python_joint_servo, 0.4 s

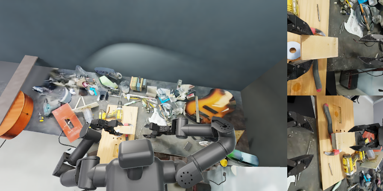R joints -111 -65 146 -138 -61 12 0, 287 -57 140, 14 69 -71, 98 -20 0, 62. L joints 2 46 -15 -134 -13 38 -81, 298 128 129, -4 -60 -80, -100 6 0, 62. Camera 32 -40 1308, 44 -1 -90, -3 -100 0
right.servo_j([-1.933, -1.131, 2.554, -2.401, -1.069, 0.211, 0.003])
right.gripper.move(0.062)
left.servo_j([0.034, 0.803, -0.259, -2.347, -0.227, 0.670, -1.416])
left.gripper.move(0.062)

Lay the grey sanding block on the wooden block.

right.servo_j([-1.941, -1.247, 2.613, -2.463, -1.049, 0.244, -0.074])
left.servo_j([0.095, 0.829, -0.172, -2.285, -0.172, 0.559, -1.413])
left.gripper.move(0.040)
